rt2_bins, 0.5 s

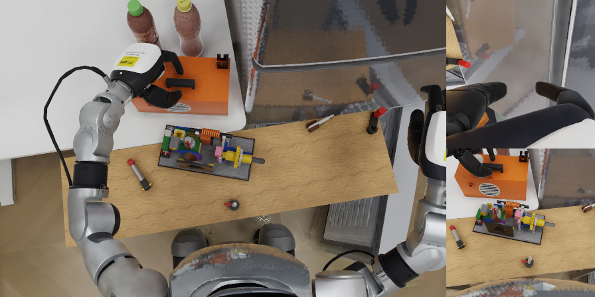R 318 -363 281, 80 -5 -60, 60 1 80, 37, tips -19 96 190, -19 147 198, -18 100 111, -38 101 108, -57 106 101. L 442 111 142, 1 -64 -77, 98 -13 12, 38, tips 10 94 193, 12 149 197, 12 102 112, 31 108 109, 49 113 101. Camera 117 22 891, 21 -1 -98, -5 -100 0

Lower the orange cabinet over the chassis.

0 128 128 128 128 128 128 156 128 128 128 128 128 128 128 128 128 128 128 128 128 128 128 128 128 128 128 128 128 167 128 128 128 128 128 128 128 128 128 128 128 128 128 128 128
